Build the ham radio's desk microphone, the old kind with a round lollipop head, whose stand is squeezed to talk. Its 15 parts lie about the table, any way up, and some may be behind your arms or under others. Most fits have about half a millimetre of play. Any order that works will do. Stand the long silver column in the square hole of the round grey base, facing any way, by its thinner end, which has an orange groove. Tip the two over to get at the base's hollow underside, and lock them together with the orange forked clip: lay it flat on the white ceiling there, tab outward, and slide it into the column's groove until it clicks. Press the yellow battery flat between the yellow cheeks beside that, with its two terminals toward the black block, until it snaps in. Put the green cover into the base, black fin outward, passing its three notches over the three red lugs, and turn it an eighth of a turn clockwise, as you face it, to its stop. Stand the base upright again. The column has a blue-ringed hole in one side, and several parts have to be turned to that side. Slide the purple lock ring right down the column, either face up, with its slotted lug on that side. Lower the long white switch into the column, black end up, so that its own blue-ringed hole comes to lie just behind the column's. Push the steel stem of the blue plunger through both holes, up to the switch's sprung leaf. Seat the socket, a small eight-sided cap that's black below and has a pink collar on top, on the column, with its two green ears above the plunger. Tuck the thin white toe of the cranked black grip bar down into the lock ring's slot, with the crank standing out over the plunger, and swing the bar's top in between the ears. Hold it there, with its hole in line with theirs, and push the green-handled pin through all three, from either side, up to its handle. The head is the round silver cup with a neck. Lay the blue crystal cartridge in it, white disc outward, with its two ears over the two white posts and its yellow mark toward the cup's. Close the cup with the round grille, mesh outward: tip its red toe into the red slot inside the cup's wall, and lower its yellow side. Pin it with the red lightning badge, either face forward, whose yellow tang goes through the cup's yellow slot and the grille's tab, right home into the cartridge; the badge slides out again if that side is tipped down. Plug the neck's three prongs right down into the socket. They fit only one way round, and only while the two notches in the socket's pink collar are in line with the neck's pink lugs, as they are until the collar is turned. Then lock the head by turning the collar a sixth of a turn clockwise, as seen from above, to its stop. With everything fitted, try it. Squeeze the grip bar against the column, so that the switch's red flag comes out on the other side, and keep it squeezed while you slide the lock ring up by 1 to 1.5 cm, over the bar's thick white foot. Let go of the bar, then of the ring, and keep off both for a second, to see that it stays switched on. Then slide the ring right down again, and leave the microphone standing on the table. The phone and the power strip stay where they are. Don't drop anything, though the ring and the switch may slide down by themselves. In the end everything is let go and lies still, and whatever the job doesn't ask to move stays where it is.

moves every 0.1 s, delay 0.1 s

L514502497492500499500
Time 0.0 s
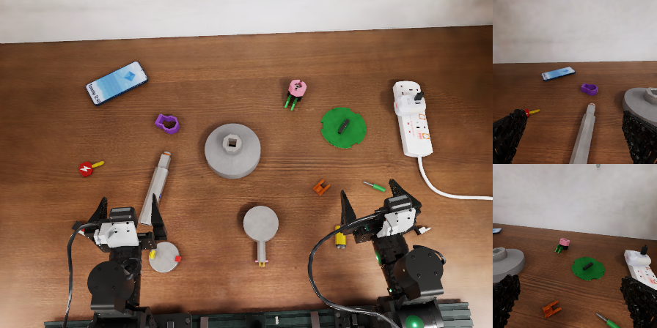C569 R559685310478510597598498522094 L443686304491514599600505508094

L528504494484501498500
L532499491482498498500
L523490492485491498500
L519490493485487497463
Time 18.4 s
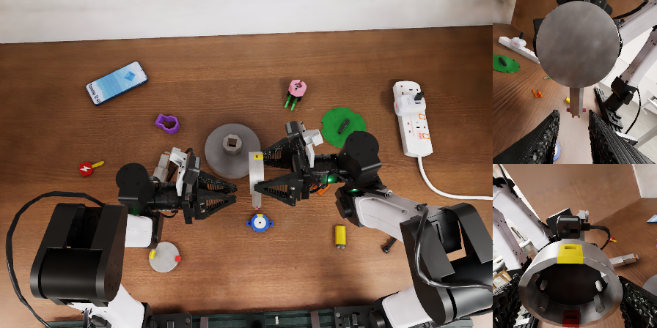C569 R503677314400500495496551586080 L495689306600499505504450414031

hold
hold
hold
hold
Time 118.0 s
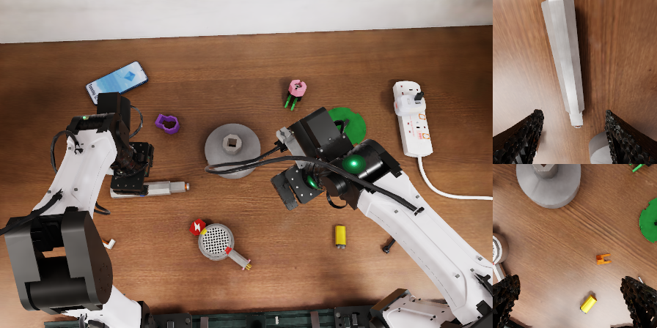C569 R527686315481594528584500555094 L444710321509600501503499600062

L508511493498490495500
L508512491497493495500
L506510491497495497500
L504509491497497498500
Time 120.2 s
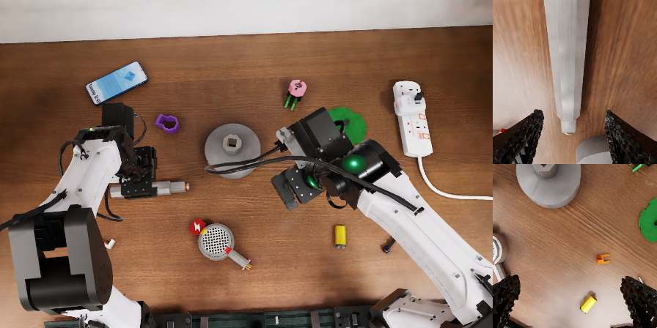C569 R527686315481594528584500555094 L447717321514599505491496600062

L503522494495501500500
L503521495495501500500
L503520495495501500500
L503519495495501500500
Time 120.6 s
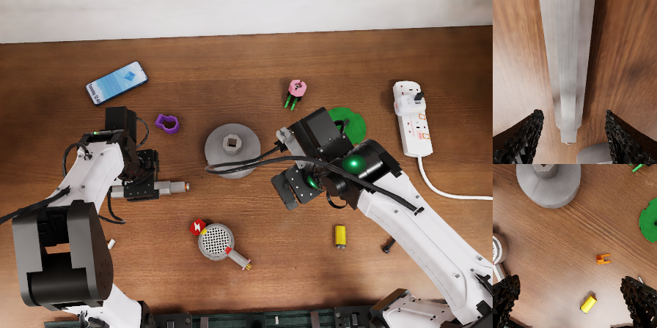C569 R527686315481594528584500555094 L447720321514599505491496600062

L502519495495501500500
L502517495495501500500
L502515494495501500500
L502513495495501500500
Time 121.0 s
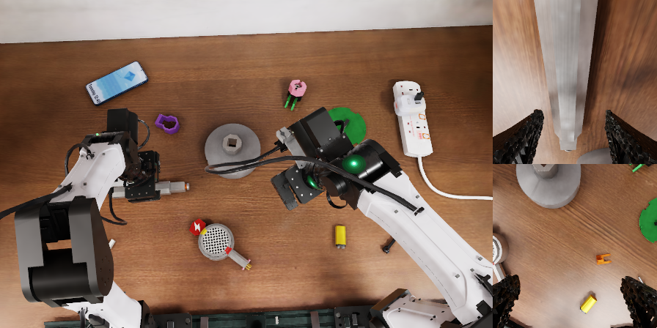C569 R527686315481594528584500555094 L447722321514599505491496600062

L502512495496501500500
L502512495496501500500
L502512495496501500500
L502510496496501500500
L502506498
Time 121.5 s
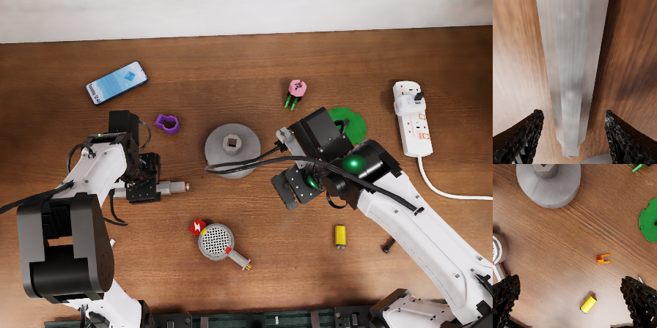C569 R527686315481594528584500555094 L447725320514599502491499600062

hold
hold
L500499501500500500460
L500499501500500500460
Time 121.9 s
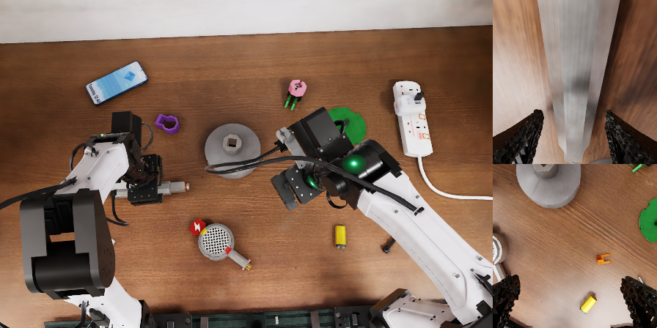C569 R527686315481594528584500555094 L448726320514599501492500600052

L499499501500500500474
L499499501500500500487
L500499502501500500487
L500499502501500500487
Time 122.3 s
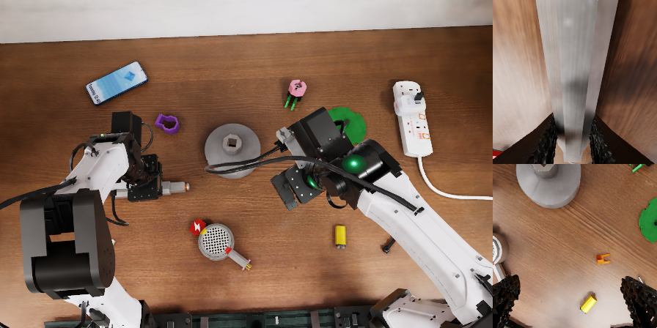C569 R527686315481594528584500555094 L448726320514599501492500600030

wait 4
R496505505502495504500 L501484503503501502490
R493510510505490509500 L502469504505503503490
R494512507503490508500 L502466507506503503490
R493519503501486509500 L505465512512507506490
R488520508503483512500 L507470511515511510490
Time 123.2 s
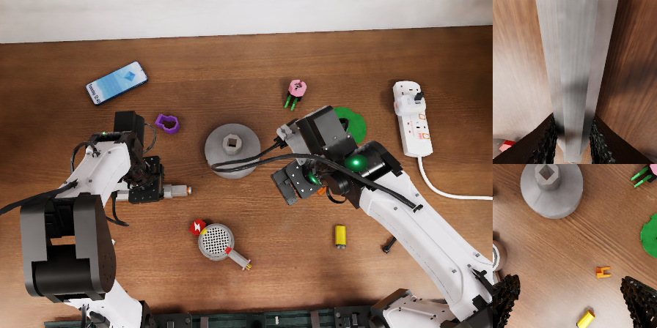C569 R525689320473591532580503560094 L449722318514599498494503600030

R487522509504481514495 L511471510517514513490
R486522506504479515495 L510473511518515514490
R484521505504478516500 L508475511517515515490
R483519504504477516500 L506475512518515516490
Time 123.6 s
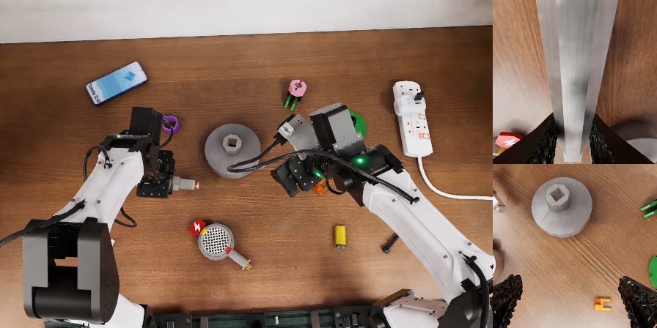C569 R522693327455582535569507572089 L455716321505599512509488599030

R482519504505476517500 L506475511518515517490
R482518503505476517500 L506474511518514517490
R482516504506476518500 L505474512518514517490
R482514505506476518500 L505474512519514517490
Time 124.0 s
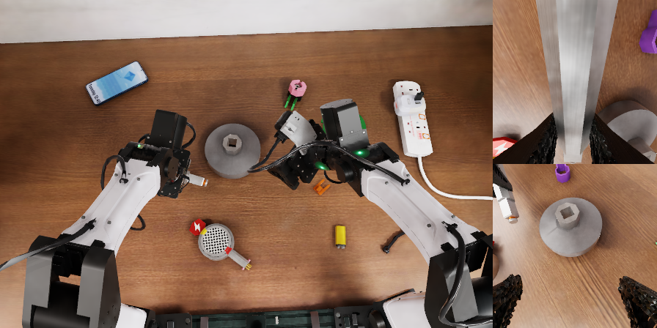C569 R517698333436570531552510585089 L461711325495596528528475592030

R482511506507476518500 L504474511519514517490
R481508508508477519500 L504473511519515517490
R481504511510477520500 L504473512519514518490
R482503511510477520500 L505472511519514518490
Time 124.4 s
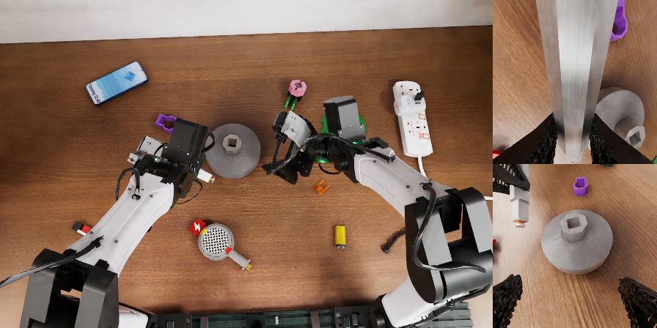C569 R513705338420557521533511594089 L466707329490589545547465581030

R484504509510477520500 L505473510519514518490
R484505508510477520500 L504472510519514518490
R485505508510478520500 L504472510519514519490
R486506507510478521500 L504472510518514519490
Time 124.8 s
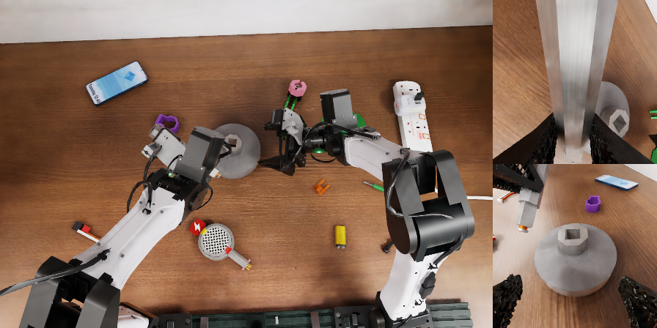C569 R508710343409541507511507599089 L472703333488578561565459565030

R491500503508484516500 L504472509518514519490
R496495498505490511500 L504472509519513519490
R499490496503494508500 L505476508518513519490
R500491498502496506500 L505481507516513520490
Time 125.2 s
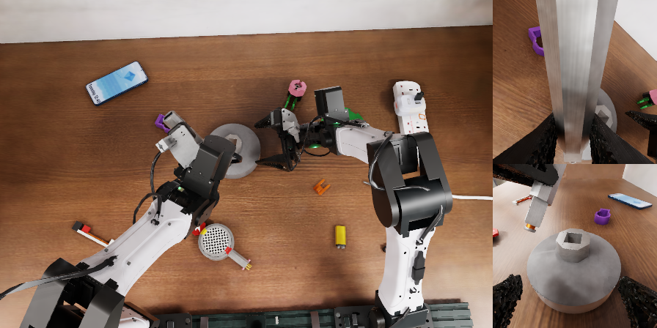C569 R505713344405530497497501600089 L477699337490564576580460545030

R500494498500497504500 L505480507516513520490
R501496499500498503500 L506480507516514520490
R501498500 L507481506516514520490
L508484505515514520490
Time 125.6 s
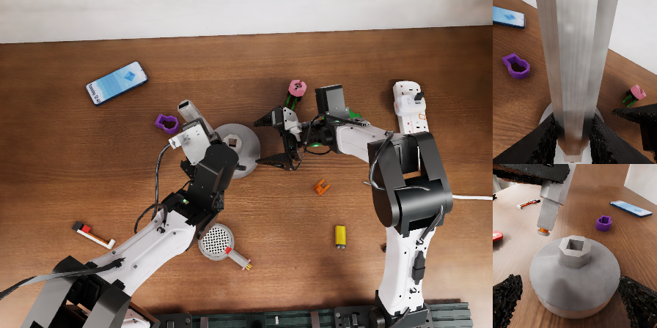C569 R505711344404526495495499600089 L482692341497545589591465521030

L508488506514513521490
L507491507513513521490
L510492506513514520490
L513493505513515520490
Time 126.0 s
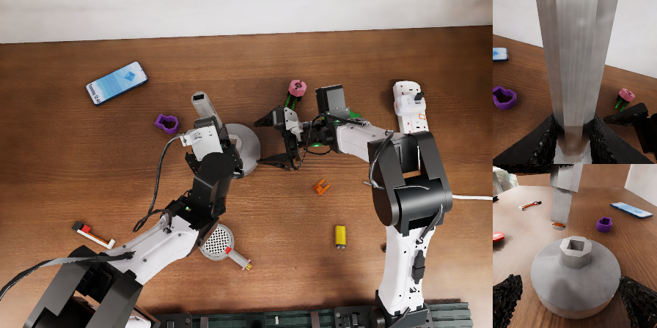C569 R505711344403525495494500600089 L486688344503529596597478503030

L509496503509511515490
L508499502508511514490
L508498503509510512490
L509497503509510511490
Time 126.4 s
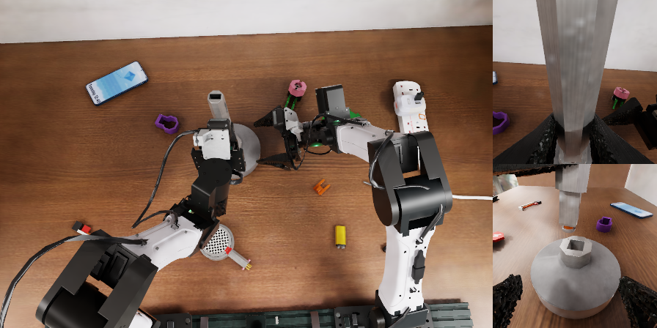C569 R505711344403525494494500600089 L489688345510520597599489492030

L506499502506508510490
L502501500504505507490
L500501500504503504490
L498503500503502502490
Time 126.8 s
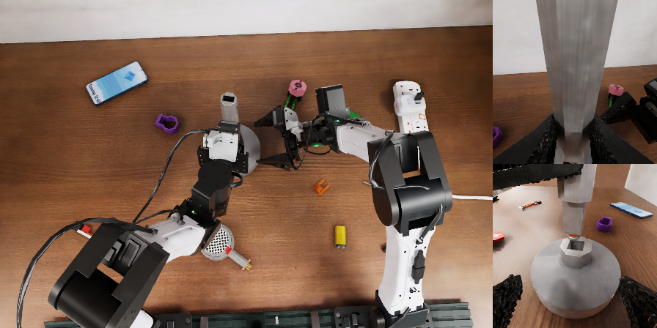C569 R505711344403525494494500600089 L493689346517517597599498483030

L498504500503501501490
L497500500
L497497500
L496494500
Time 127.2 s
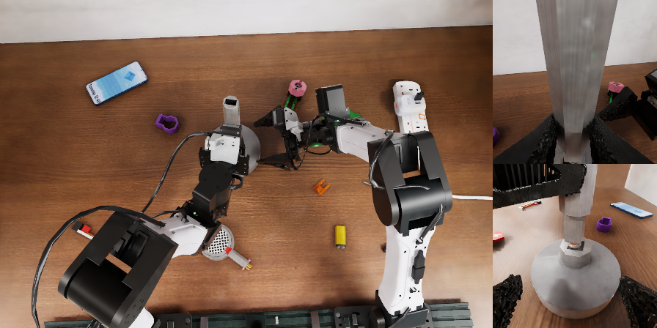C569 R505711344403525494494500600089 L493692346518516597598499482030

L497493500
L497493500
L496493500
L497495500
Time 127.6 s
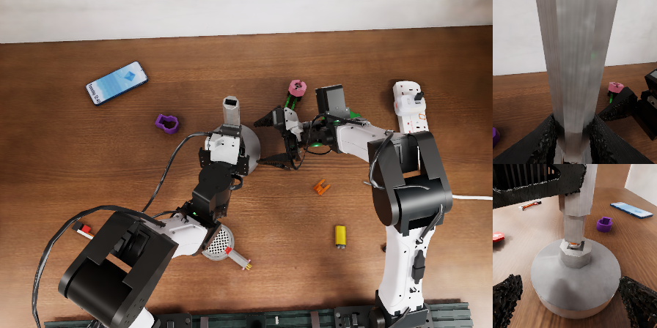C569 R505711344403525494494500600089 L493691346518516597598499482030

L497496500
L498495500
L499496500
L500496500
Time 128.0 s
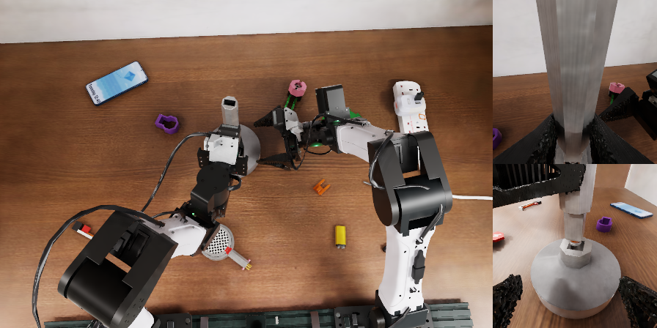C569 R505711344403526495494500600089 L492691346518515597598500482030

L500496500
L500496500
L500496500
L500496500
L500496500
L500496500
L500496500
L500497500
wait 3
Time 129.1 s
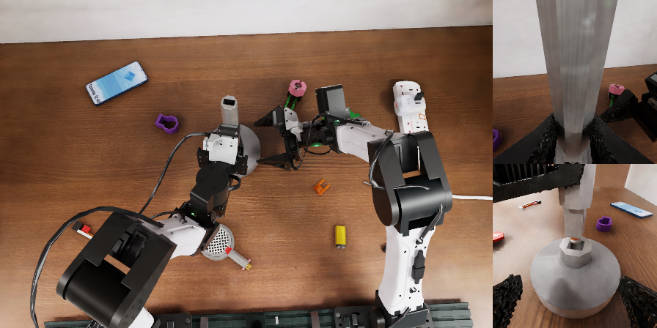C569 R505711344404526495494500600089 L492690346518514597598500482030

L500502500
L500503501500498500490
L500506501
L500509501499497500490
L499510501498497500490
L499513501497497501490
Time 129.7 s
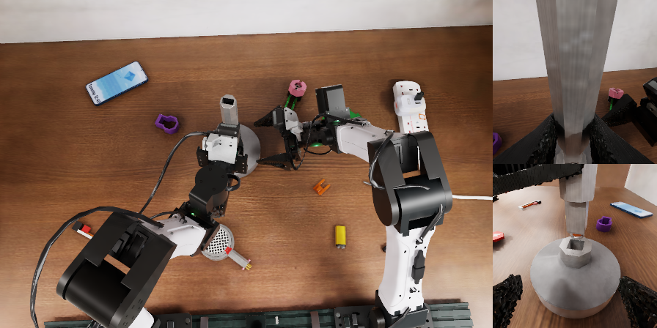C569 R505711344404526495494500600089 L492689346517512598598499483030

L499513501497497501490
L500513501497498501490
L501513501497498501490
L501513501497499501490
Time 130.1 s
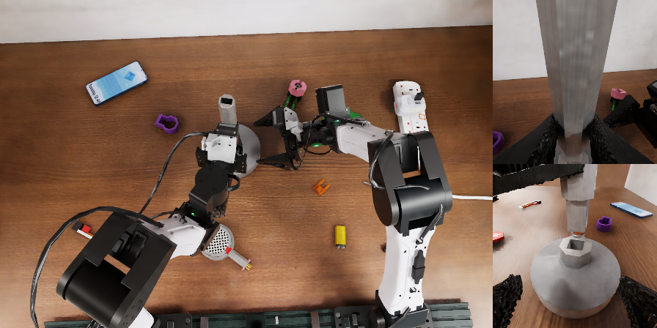C569 R505711344404526495494500600089 L491689346516512598599499484030

L502512501
L502507501
L502503501
L502500501
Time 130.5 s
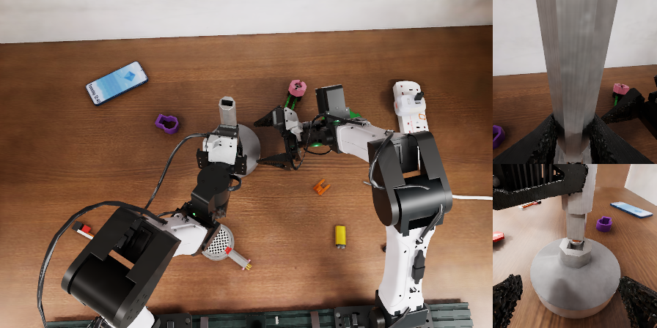C569 R505711344404526495494500600089 L491692346515514598599499485030

L502499501
L501498501
L501498501
L501498501
L501498501
L501498501
L501498501
L501498501
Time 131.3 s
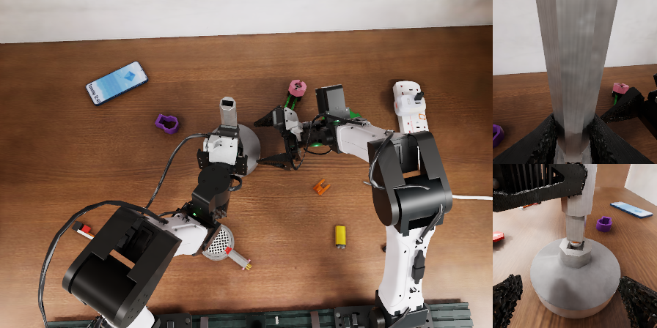C569 R505711344404526495494500600089 L492692346515515598599499485030

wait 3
L500501500
L500503500
L500504500
L500503500
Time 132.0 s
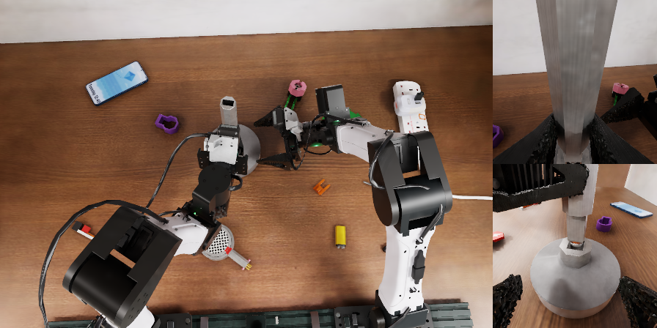C569 R505711344404526495494500600089 L492693346515515598599500485030

L500502499
L500502499
L500504499
L499507499
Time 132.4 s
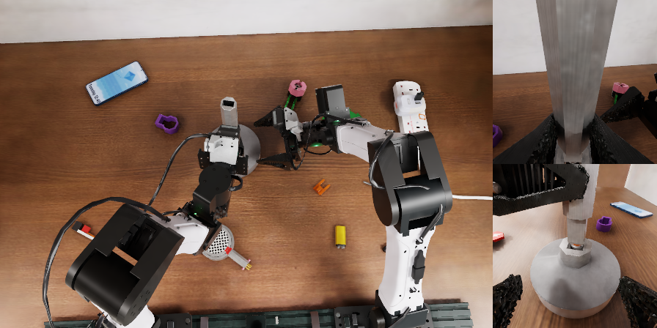C569 R505711344404526495494500600089 L492693347515514598599499485030

L499508499
L499508499
L499508498
L498508498
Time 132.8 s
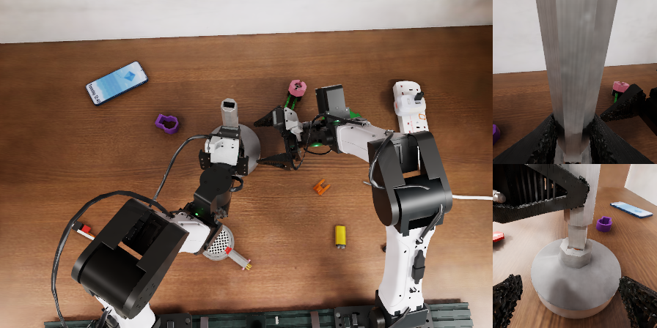C569 R505711344404526495494500600089 L492695347515514598599499485030

L498509498
L498511498
L498510497
L498510497
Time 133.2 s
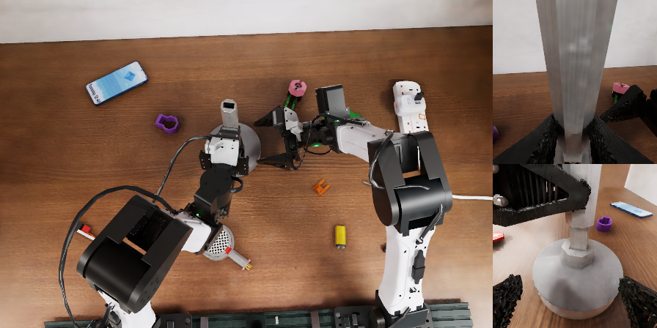C569 R505711344404526495494500600089 L492695347515512598599498485030

L498510497
L498510497
L498510497
L498510497498500502490
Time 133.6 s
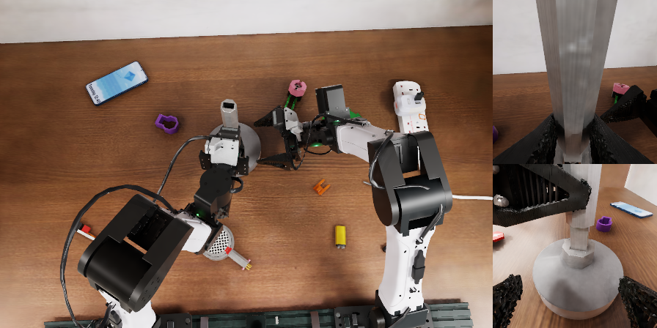C569 R505711344404526495494500600089 L492695347515512598599498485030

L498510497497500502490
L498509497497500502490
L498509497497500502490
L498509497497500502490
L498508497497500502490
L498508497
L498507497
L498506497
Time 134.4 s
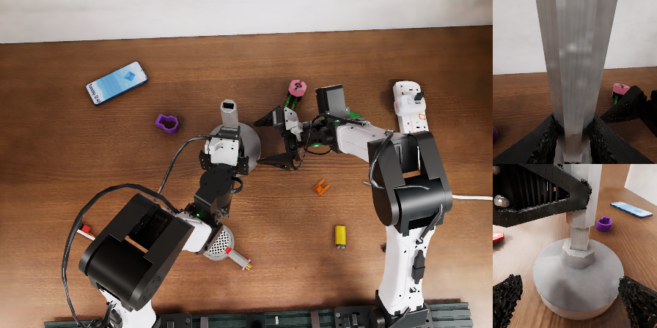C569 R505711344404526495494500600089 L492696347514512598599498486030

L499505498
L501489503504500497490
L501489503504500497490
L501495502504500498490
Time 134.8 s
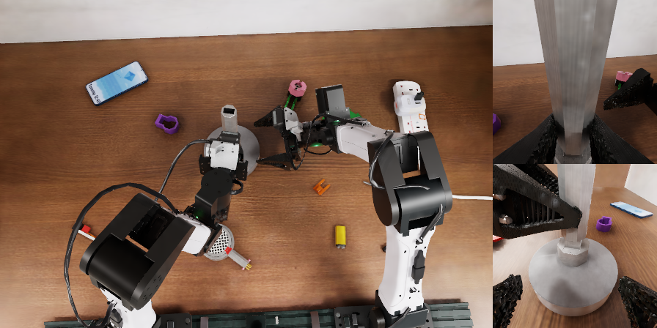C569 R505711344404526495494500600089 L491700346514518597599501485030

L501500501503500498490
hold
L501502501
L500501500
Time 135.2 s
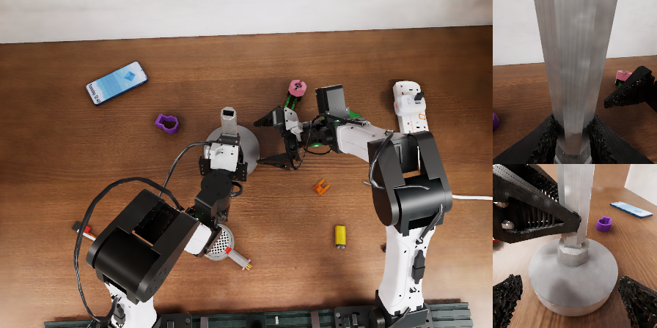C569 R505711344404526495494500600089 L491702346514517598599500485030

L500504500
L500503500
L501504500
L501504500
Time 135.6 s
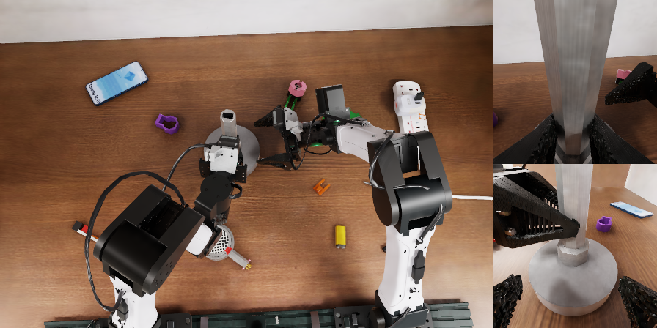C569 R505711344404526495494500600089 L491704345514516598599499485030

L500503500
L501502501
L501502501
L501502501
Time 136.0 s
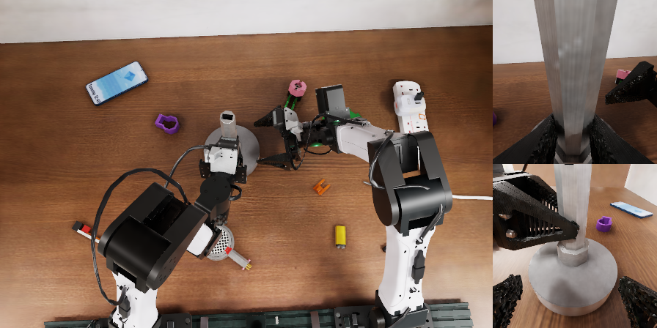C569 R505711344404526495494500600089 L491704345515515598599499485030

L501502501
L501502501
L501502501
hold
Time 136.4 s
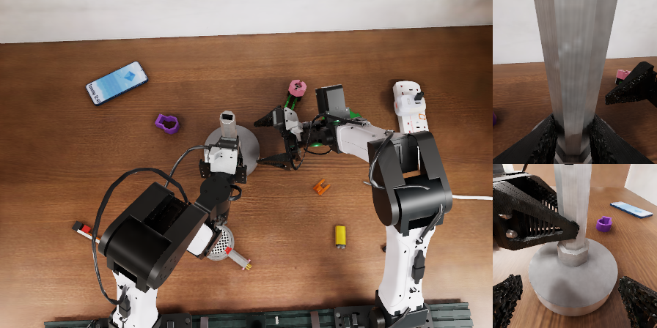C569 R505711344404526495494500600089 L491704345515514598599499485030

hold
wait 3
R511493493499503500500
R523487486499505500500
R532480479499507500500
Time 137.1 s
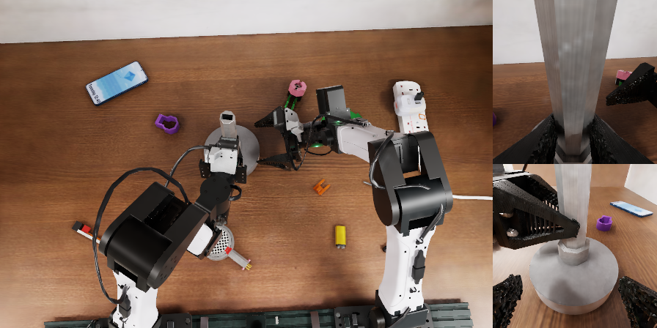C569 R506712343404526495496502600089 L491704345515514598599499486030

R526474485502506501500
R525470486504506501500 L495495502499502495490
R528473484503506501500 L489489504499503490490
R533473482502507501500 L486484505499506485490
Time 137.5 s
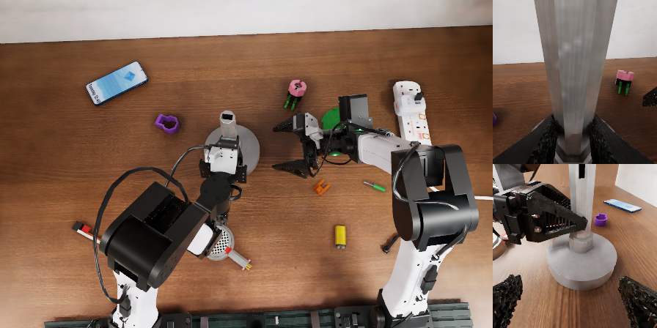C569 R516707339404526503504503600089 L491704346515514598599498485030

R535471483504507501500 L484483505498507482490
R534470482505507501500 L483483503497507479490
R533470482505506501500 L485484501496507479490
R532468484507506502500 L486482503496507479490
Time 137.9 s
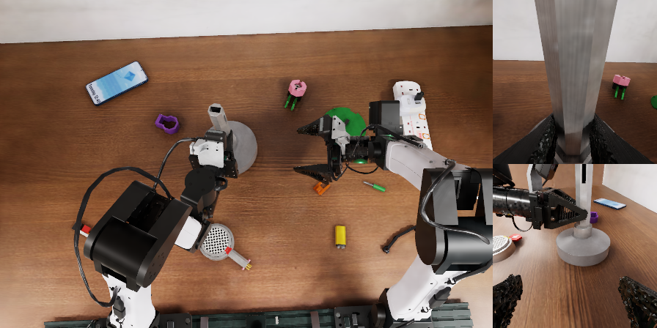C569 R529700335405528512515506599089 L487702348523515596597486479030

R532466487510505501500 L487480506497508479490
R531465487510505501500 L489478508498508478490
R522471492511503501500 L493479507499506482490
R523472492512503501500 L493481507497507482490
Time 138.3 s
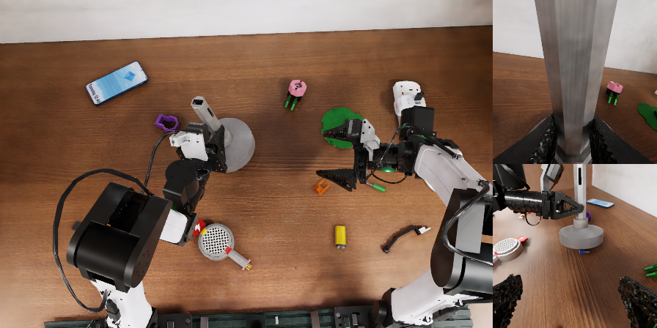C569 R540693331406528520523507597089 L483700350531515594592471474030

R527472487509505501500 L492483506496508482490
R532471486509506501500 L491484506495509480490
R520475493512503500500 L489489507492510478490
R508481500514500499500 L487495509489511477490
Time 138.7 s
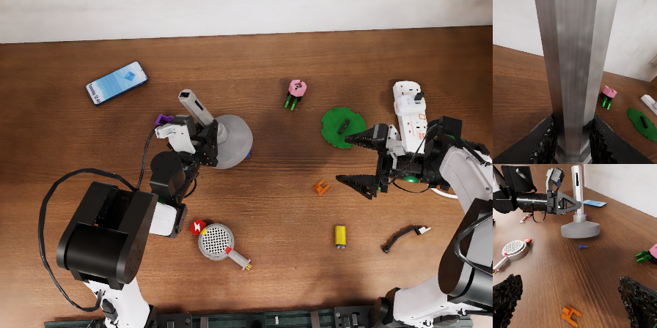C569 R550689326408528526530511595089 L479699353538515591585457471030

R500486500512499499500 L487498510487512476490
R499486500508499500500 L488502511485513475490
R499486499507500501500 L490504512484513476490
R499487500506500501500 L492505511484513477490
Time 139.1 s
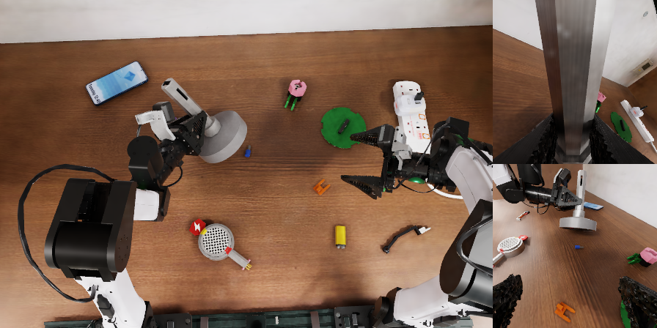C569 R551688327408527528530504595089 L474699358550515585570436470030

R499489500504500501500 L494507511483513478490
R499494500 L495509510483514479490
R500497500 L496510510483513480490
L498510510483513481490
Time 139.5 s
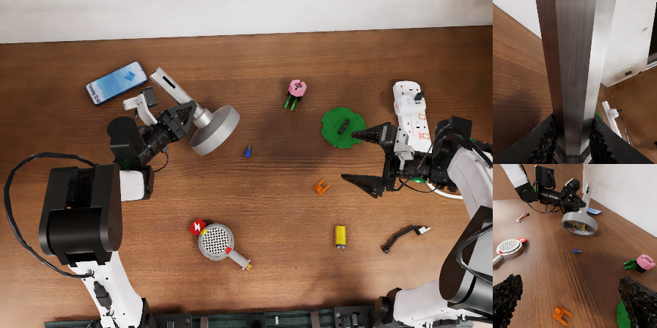C569 R551685326408525529530501595089 L468700364561516577551417476030

L503507505482513482490
L506503500482514483490
L511498493482515483490
L515493486482517482490
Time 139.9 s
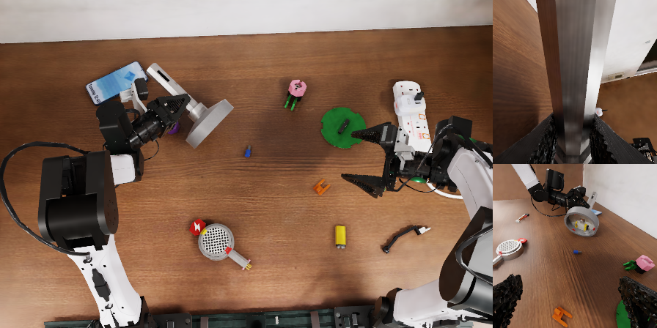C569 R551685327408525529530500595089 L465704369569518570534406491030

L519483480483518483490
L519471479486517483490
L519463478489516484490
L520458479490516484490
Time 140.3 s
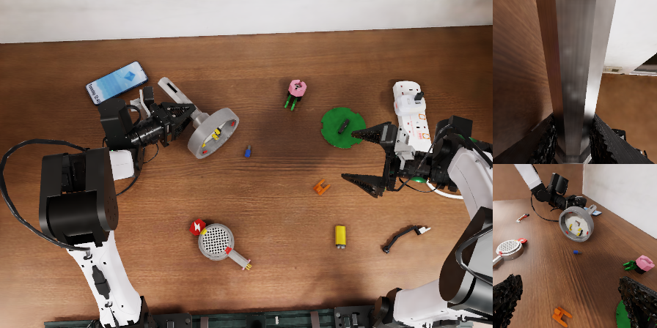C569 R551684327408525529530500595089 L469710364579524557518403515030

L522455475489517484490
L525450472491517484490
L528445469492518484490
L529443465491518484490
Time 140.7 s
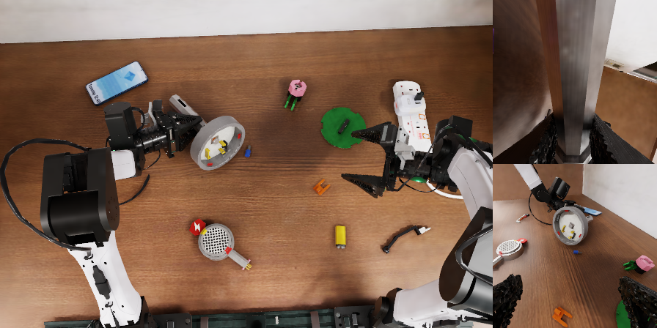C569 R551684326408525529530500595089 L474713357585527545508408538030

L530441459490518484490
L531441456490518484490
L531443454489518484490
L530444454489517484490
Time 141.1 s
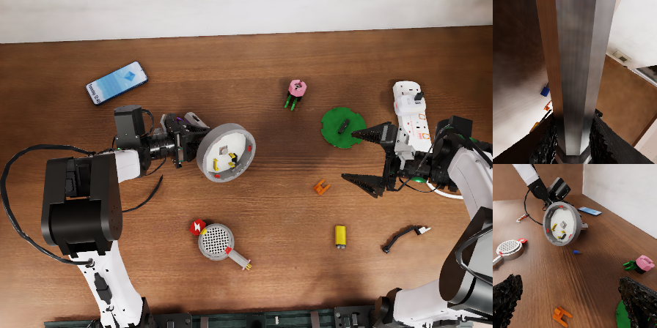C569 R551684326408525529530500595089 L481711347591528531505419559030

L529441458490516484490
L529440461490516484490
L528443460487516485490
L527447459485515485490
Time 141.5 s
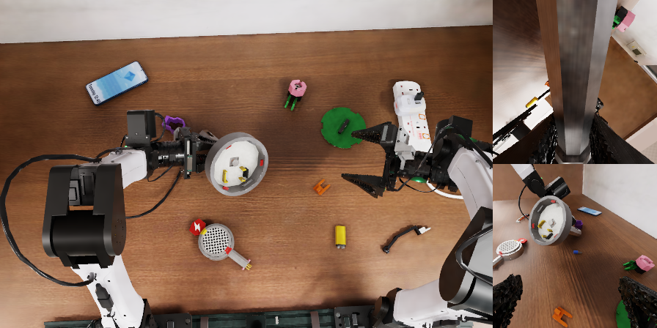C569 R551684327408525529530500595089 L489708336594529517507433574030

L526450462486514485490
L525454464486513486490
L523457466484512487490
L521461470485510488490
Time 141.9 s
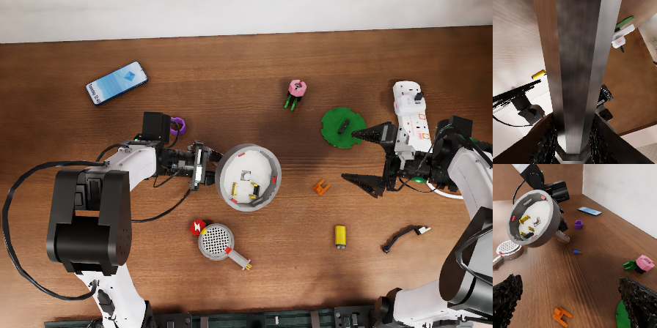C569 R551684327408525529530500595089 L496704324596528498515454588030

L516464482492507487490
L514467488492505488490
L513469491491504488490
L513470492490504488490
